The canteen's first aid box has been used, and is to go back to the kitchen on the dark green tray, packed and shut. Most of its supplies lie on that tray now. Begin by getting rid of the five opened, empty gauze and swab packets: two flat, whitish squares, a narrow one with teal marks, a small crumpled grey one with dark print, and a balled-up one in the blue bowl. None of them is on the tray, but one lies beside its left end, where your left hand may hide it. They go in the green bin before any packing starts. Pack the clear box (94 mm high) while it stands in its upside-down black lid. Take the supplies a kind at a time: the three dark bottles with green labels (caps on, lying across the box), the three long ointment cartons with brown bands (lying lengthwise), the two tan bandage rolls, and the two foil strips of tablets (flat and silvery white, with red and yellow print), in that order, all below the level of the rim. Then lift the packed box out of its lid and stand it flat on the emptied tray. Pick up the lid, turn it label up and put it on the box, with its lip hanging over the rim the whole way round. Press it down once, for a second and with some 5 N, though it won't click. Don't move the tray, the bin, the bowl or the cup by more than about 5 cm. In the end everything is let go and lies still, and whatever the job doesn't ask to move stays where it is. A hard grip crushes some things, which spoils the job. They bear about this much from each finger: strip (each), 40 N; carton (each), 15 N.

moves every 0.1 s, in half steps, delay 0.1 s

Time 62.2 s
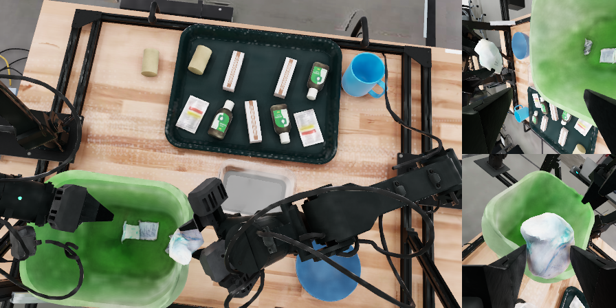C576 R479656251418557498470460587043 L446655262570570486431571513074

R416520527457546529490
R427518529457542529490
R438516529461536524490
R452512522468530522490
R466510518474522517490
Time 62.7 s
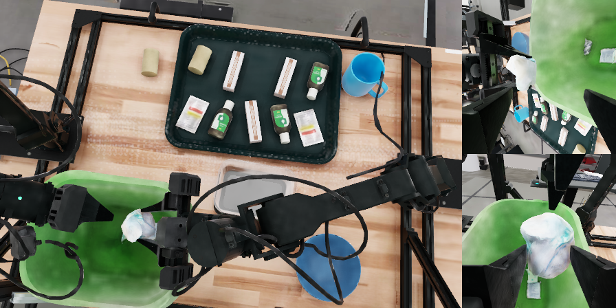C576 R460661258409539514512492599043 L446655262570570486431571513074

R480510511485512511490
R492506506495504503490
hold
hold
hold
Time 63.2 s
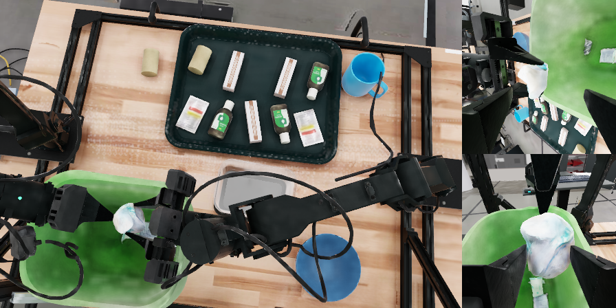C576 R456662259408535518520502598043 L446655262570570486431571513074

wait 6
L521512497
L558532494
L566536497
L538520499
L510504498
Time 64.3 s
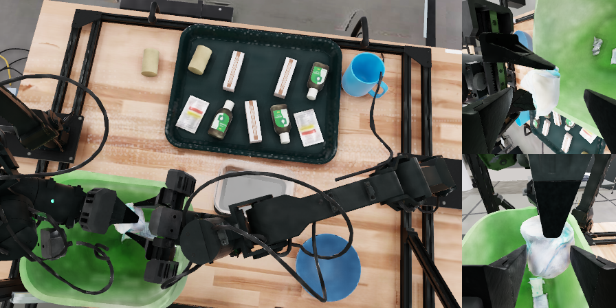C576 R456662260408535518520502598043 L455660261570570486431571512074

hold
hold
hold
L500500500501500498460
L500502500501500498460
L500502500500500500460
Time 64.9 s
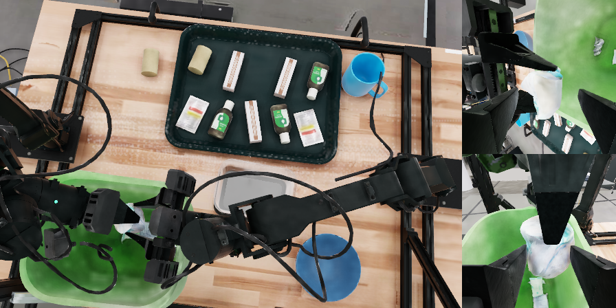C576 R456662260408535518520502598043 L456661261570570486431571513052

L500498500500500500460
L499500502500500500467
L499500502500500500467
L498500499500500500467
hold
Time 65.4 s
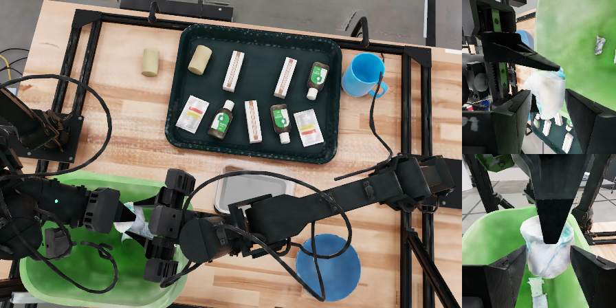C576 R456663260408535518520501598043 L456660261570570487431571512034

hold
hold
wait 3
R500500497500500500523
R500500500500500500523
R500498500500500500521
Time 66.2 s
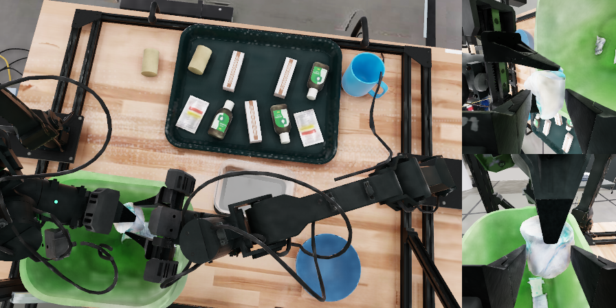C576 R456663260408535518520501598052 L456660261570570487431571512034

R499500502500500500505
hold
hold
hold
hold
hold
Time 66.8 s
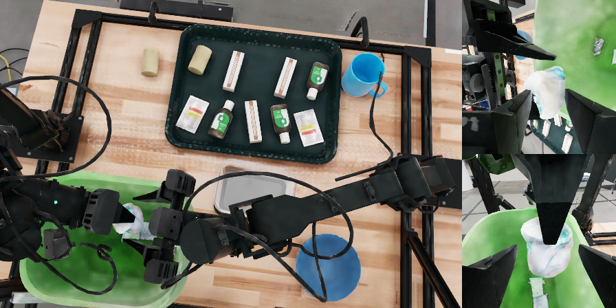C576 R456662259408535518520501598065 L456661261570570487431571513034

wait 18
R507496498
R528488489
R554478483
R578472477
R595472479
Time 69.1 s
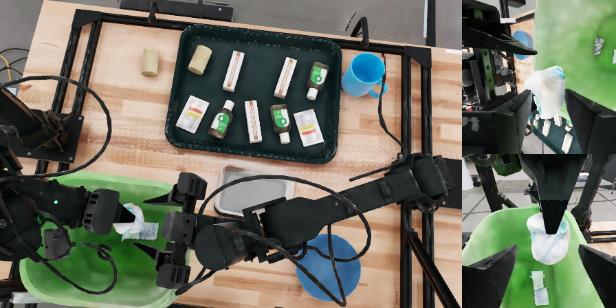C576 R464659257408535518520501598065 L456661261570570487431571513033

R604478484
R605484488498500499500
R596492496
R577498500
R548502502
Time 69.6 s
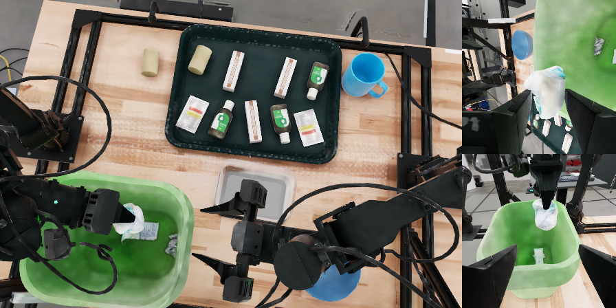C576 R488654253408535518519502598065 L456661261570570487431571513033

R520502501
R506500500
hold
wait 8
R498506511500504497500
R491526537497510492500
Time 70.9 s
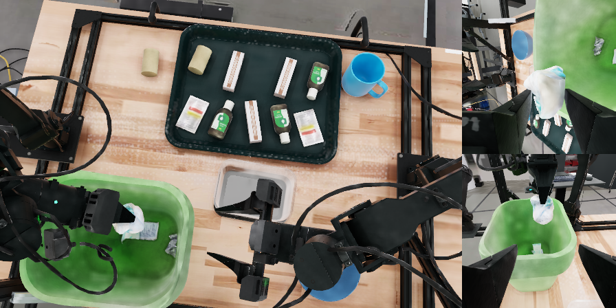C576 R492654254408535518520502598065 L456661261570570487431571513033

R484552579493520483500
R485580619488530477500
R492600649484540473500
R507616678478550468500
R533628700472558465500
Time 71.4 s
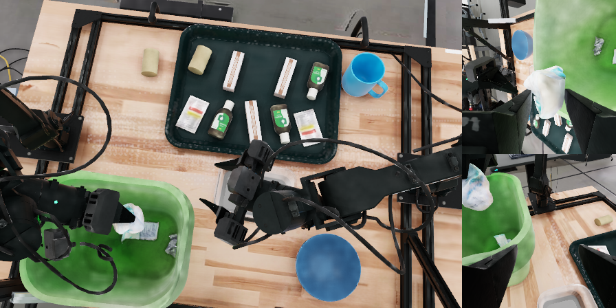C576 R490671281422552535544505590065 L456661261570570487431571513033

R563632708466566466500
R596632707463572466500
R625628692461578466500
R647618672460582470500
R659606643461582474500
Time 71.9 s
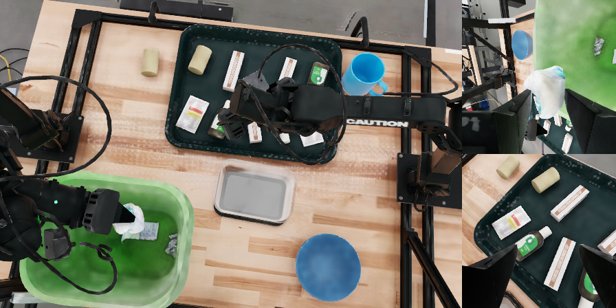C576 R512703332470583548589506544065 L456661261570570487431571513033

R664592610463580476500
R658578581466574478500
R640562555469566484500
R616546534476556488500
R585530518482542490500
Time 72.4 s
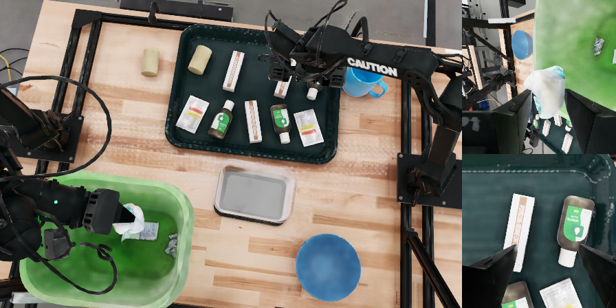C576 R550722356512596526598493480065 L456661261570570487431571513033

R552518508488524495500
R520508501494510498500
R503504500
hold
hold
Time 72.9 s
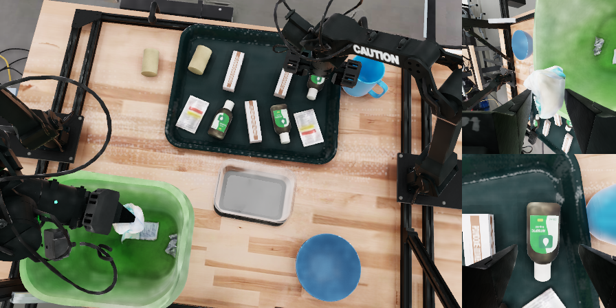C576 R559725358519597517593487466065 L456661261570570487431571513033

hold
L501510496500500503490
L500534484498504511490
L498566469496508523490
L493594457494510534490
L487614451492508543490
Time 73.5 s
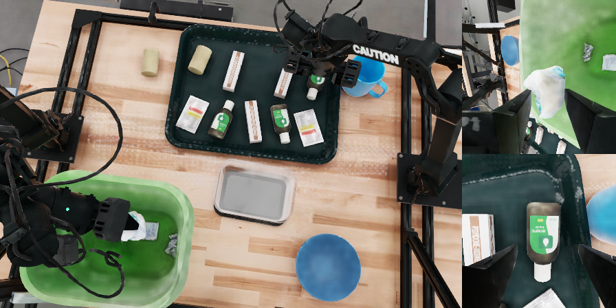C576 R559726358519597517593487466065 L456669257561577483424563514033

L479626450489508549490
L470632455488508553490
L460630463487506555490
L455618472488502553490
L456600478487500549490
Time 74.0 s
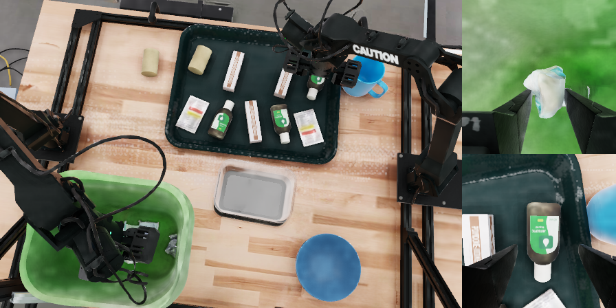C576 R559726358519597517593487466065 L448700247522594473404526514033

L461580484487500542490
L468558491491498532490
L480532496496498520490
L491512498498500509490
hold
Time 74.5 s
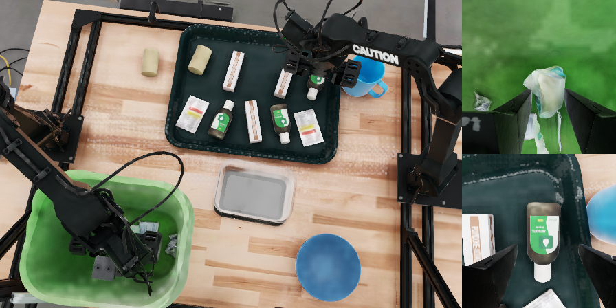C576 R559726358520597517593487466065 L440715245495594467401499511033

hold
hold
hold
L500500500500500500518
L500500500500500500518
L500498500500500500516
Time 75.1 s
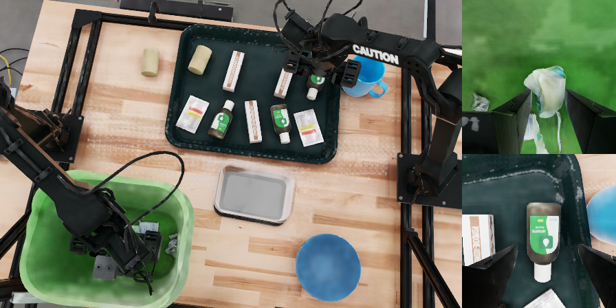C576 R559726358520597517593487466065 L440716245495594467401498511040

hold
hold
hold
hold
L500464500498498499500
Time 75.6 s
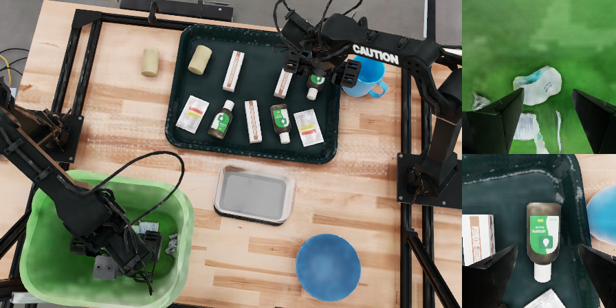C576 R559726358520597517593487466065 L440715245495594467401498511049

L499428504
L500398506494500495500
L501392508492500493500
L501388508491500492500
L499388510492500493500
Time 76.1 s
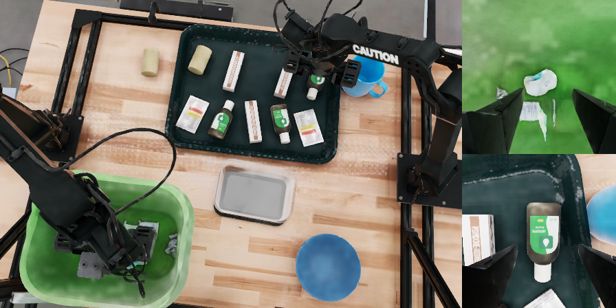C576 R559726358519597517593487466065 L441695246498593463401502511049

L499388510492500493500
L499388510492500493500
L499388510492500493516
L498386509491502495516
L500434506495500496510
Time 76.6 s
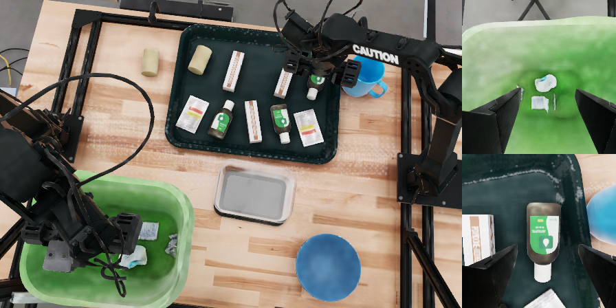C576 R559726358519597517593487466065 L441667248503590456401509510060

L499480502
hold
hold
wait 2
L513498503498502499500
L541496514499502492500
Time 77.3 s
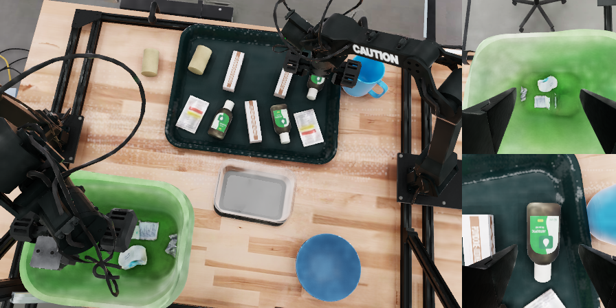C576 R559726358519597517593487466065 L441661248504589455401510510065

L575490530502504483500
L604488548504506474500
L623486569508506470500
L625488584512506468500
L619488595513506469500
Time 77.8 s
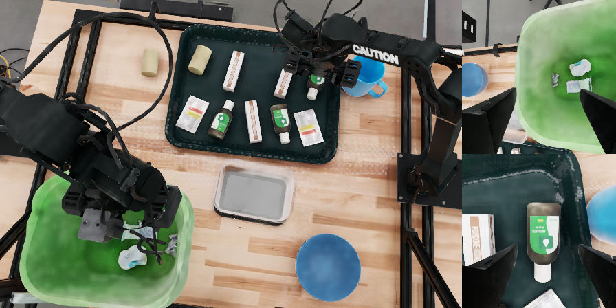C576 R559726358519597517593487466065 L464659260518588457405527515065

L602492593514506475500
L577496579514504481500
L545496552509504487500
L519498521502502494500
L505498504
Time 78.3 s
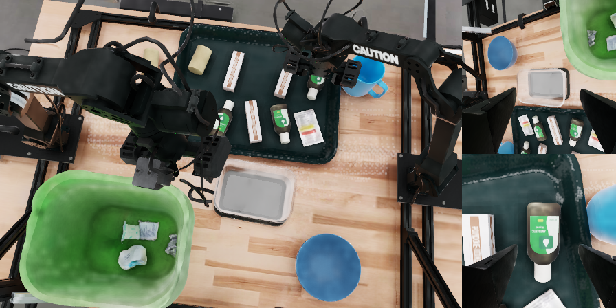C576 R559726358519597517593487466065 L484658278532588464411541522065

hold
hold
hold
L511516509503500503500
L535554536512500508500
L562604575519504514500
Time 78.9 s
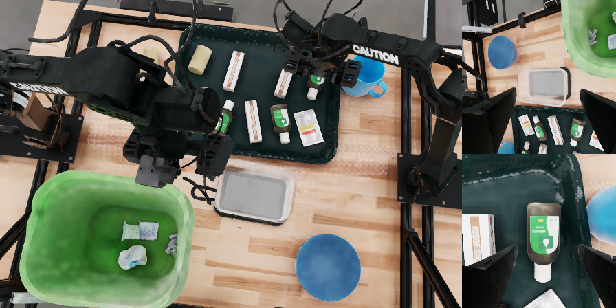C576 R559726358519597517593487466065 L485660280531588465411540522065

L576652614526508522500
L567682645526510528500
L543698661521510534500
L513694662515512534500
L488672643508514531500
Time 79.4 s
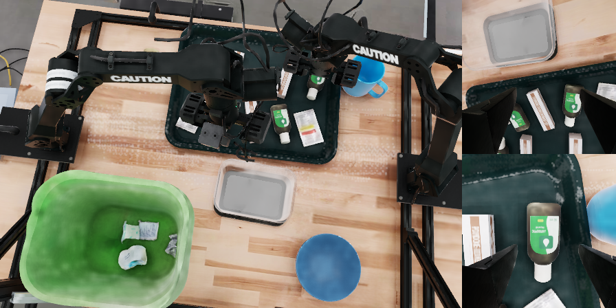C576 R559726358519597517593487466065 L499701312508598480407514534065

L474636610502512525500
L475582566500508516500
L489532525500502506500
L499504504
hold
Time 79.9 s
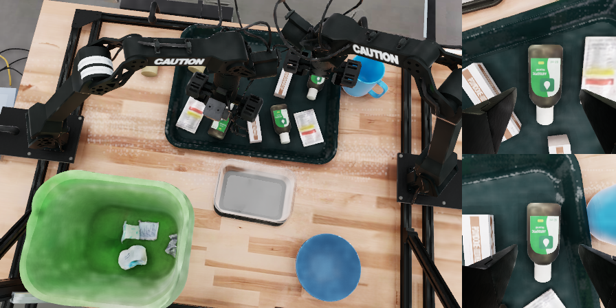C576 R559726358519597517593487466065 L495725331492598482409500540065

hold
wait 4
L501508498
L501518498500498500500
L499524502
L502522501500496500500
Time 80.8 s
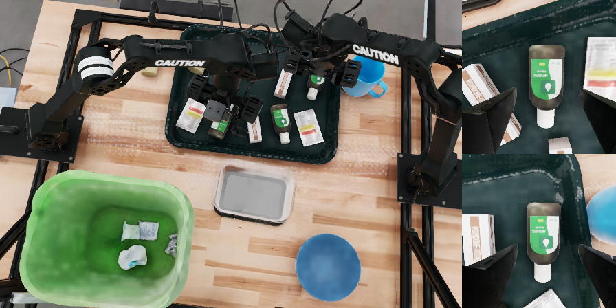C576 R559726358519597517593487466065 L495726331492598482408500540065

L502522501
L500524500
L499522502
L498522499
L500514500500500500464
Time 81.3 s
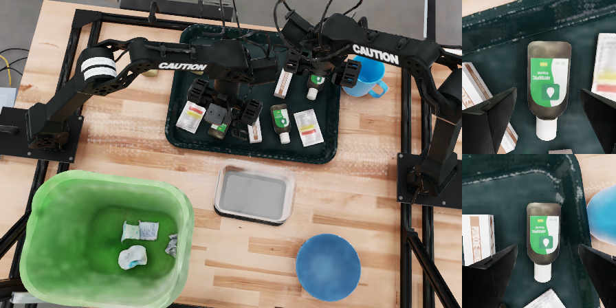C576 R559726358519597517593487466065 L495732331492598482408500538065

L499506502499500502464
L499500502499500502477
L499500502500500500491
L499500502500500500491
L497500500500500500491
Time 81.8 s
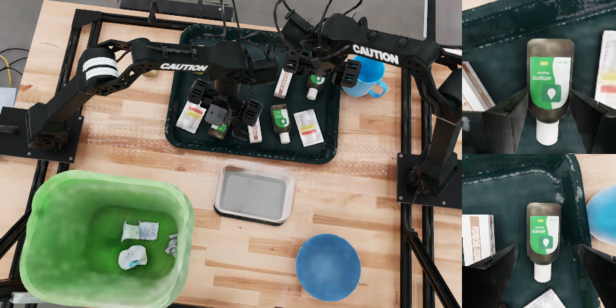C576 R559726358519597517593487466065 L495733331492598481408500538040

L498468499
L500438497
L509416484498494490490
L517414468497490479490
L525416456495486472490
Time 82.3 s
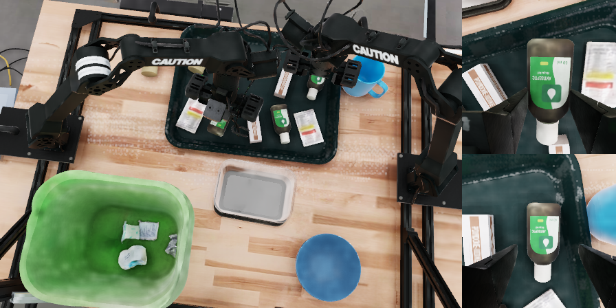C576 R559726358519597517593487466065 L496721329496598481407503537040

L526418451496486470490
L528420450494486471490
L528420450495484469490
L516452469497490482490
L505484491500496494490
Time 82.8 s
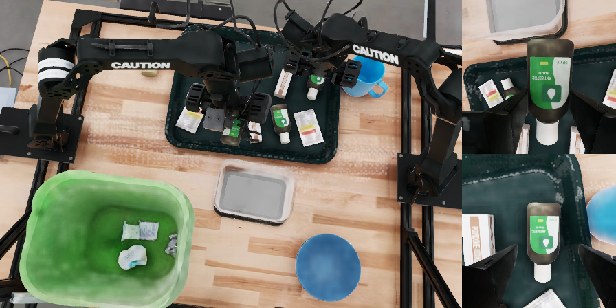C576 R559726358519597517593487466065 L503702317523595479407528524040

hold
hold
hold
hold
L519500482500500497490
L560504430497498492490
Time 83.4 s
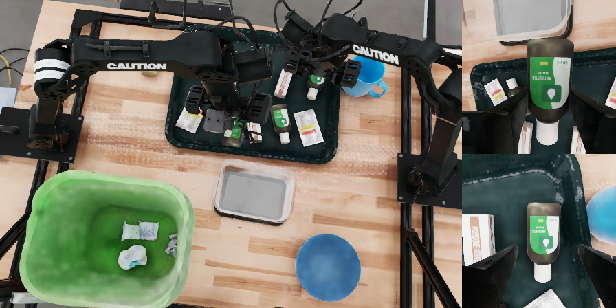C576 R559726358519597517593487466065 L504701316524595479407529524040

L597508367491496487490
L606510322485494484490
L586512318483494486490
L551508370488496490490
L521504445494498495490
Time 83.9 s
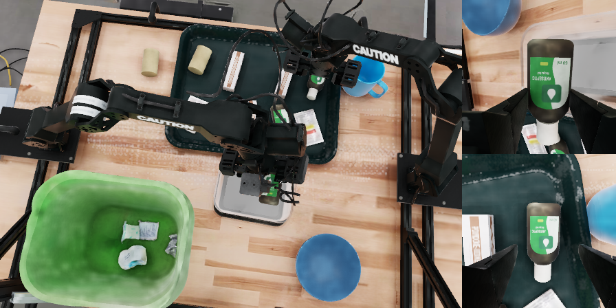C576 R559726358519597517593487466065 L524705281535590472410540518040

L507500492
L502500504
hold
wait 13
L499510502
L499520502
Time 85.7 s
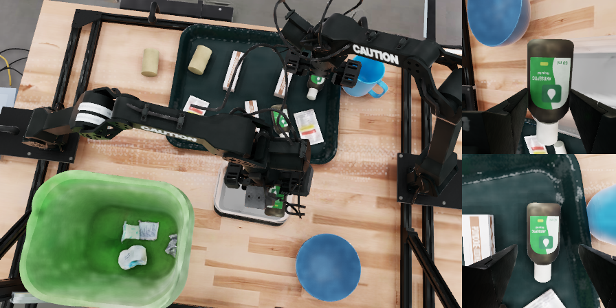C576 R559726358519597517593487466065 L525705278536589471411542516040

L499526502502500501490
L500526503
L502524501
L500526500500500503490
L500524500
